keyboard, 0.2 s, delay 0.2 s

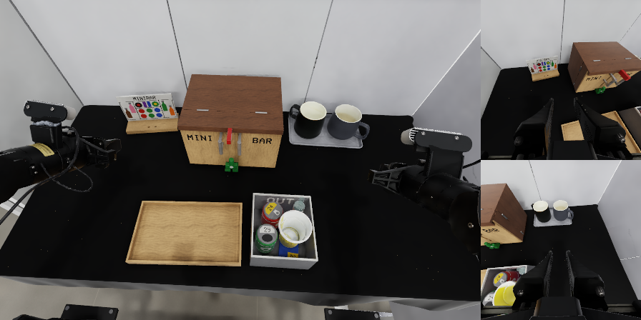R 298 403 255, 8 69 72, 99 2 -13, 24. L -277 395 317, 23 62 75, 97 -8 -22, 35. Camera 638, 0 82 57, 100 0 0

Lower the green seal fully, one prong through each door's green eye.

L> a13 f4 s7 k2 q2 j1
